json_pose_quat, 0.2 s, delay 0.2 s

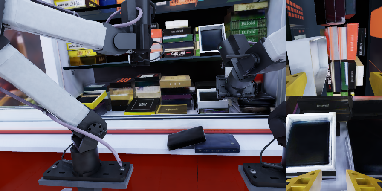R 281 -162 97, 87 -3 -49, -4 -100 -1, 28. L 280 127 277, 98 19 -2, 2 -4 100, 75. Camera -409 8 257, 96 17 -21, 15 -99 -8
{"right": {"position": [0.281, -0.162, 0.097], "rotation": [0.007, 0.862, -0.022, 0.506], "gripper": 0.028}, "left": {"position": [0.280, 0.127, 0.277], "rotation": [0.434, 0.464, 0.542, 0.550], "gripper": 0.075}}

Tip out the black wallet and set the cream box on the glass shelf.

{"right": {"rotation": [0.006, 0.862, -0.022, 0.506]}, "left": {"position": [0.308, 0.125, 0.276], "rotation": [0.432, 0.466, 0.542, 0.550], "gripper": 0.076}}
